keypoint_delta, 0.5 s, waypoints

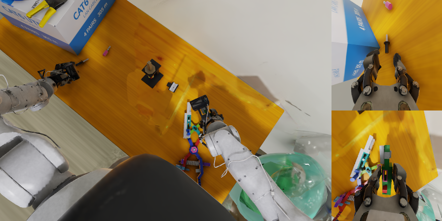R 182 940 217, -1 84 54, 90 -22 37, 31. L -446 1004 469, 37 53 76, 33 69 -64, 36. Camera 1039, 0 97 25, 100 0 0

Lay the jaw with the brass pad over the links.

R505510525518508484498525454 L500500500499497503501503497
